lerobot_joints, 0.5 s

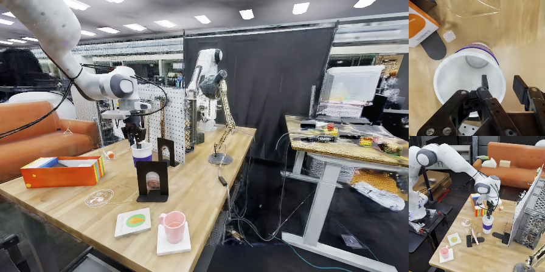R joints 16 33 -1 -100 -3 132 15, 637 156 148, -2 -8 -100, -1 100 -8, 40. Camera 143 -470 444, 84 45 -31, 48 -88 3
{"j1.pos": 16.3, "j2.pos": 33.4, "j3.pos": -1.4, "j4.pos": -100.2, "j5.pos": -3.5, "j6.pos": 131.6, "j7.pos": 15.3, "grip.pos": 46}

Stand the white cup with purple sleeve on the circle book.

{"j1.pos": 16.7, "j2.pos": 32.6, "j3.pos": -1.8, "j4.pos": -102.2, "j5.pos": -3.8, "j6.pos": 134.0, "j7.pos": 16.2, "grip.pos": 0}
